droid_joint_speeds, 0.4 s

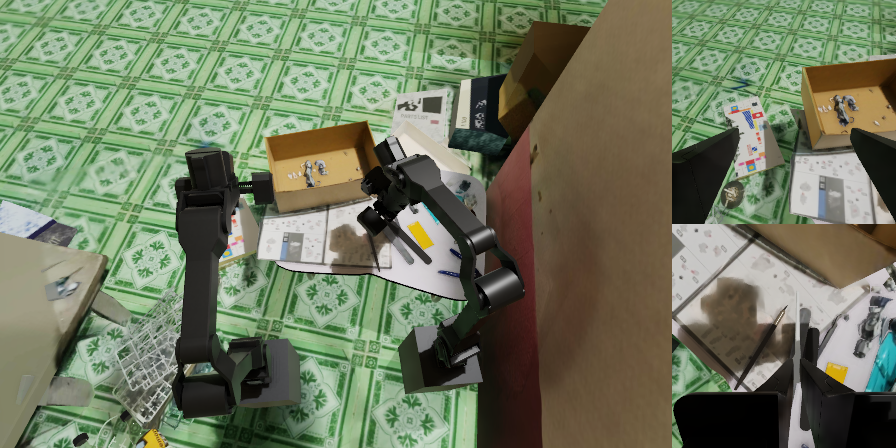R joints 19 95 80 -60 -1 -20, 332 -110 144, 22 10 -97, 63 -78 6, 3. L joints 0 69 73 -43 -1 1, 353 235 292, 77 2 -64, 0 -100 -2, 86. Camera -119 43 971, 46 -3 -89, -8 -100 -1

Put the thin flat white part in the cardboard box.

[0.22, 0.72, 0.94, 0.23, 0.26, 1.01, 1.00, 0.00, 0.00, 0.00, 0.00, 0.00, 0.00, 0.00]
